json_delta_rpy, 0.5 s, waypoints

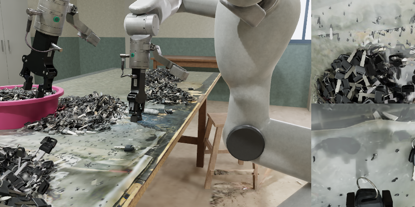R 297 144 72, 0 14 -99, -1 99 14, 28. L 461 354 178, 38 -1 -93, -91 19 -37, 36. Camera -18 879 294, 32 -92 -23, -94 -33 1

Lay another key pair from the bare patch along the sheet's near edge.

{"right": {"position": {"x": -8.3, "y": 37.1, "z": -25.5}, "rotation": {"roll": 0.9, "pitch": 0.3, "yaw": -0.6}, "grip": 0.24}, "left": {"position": {"x": 0.0, "y": -0.1, "z": 0.0}, "grip": 0.51}}
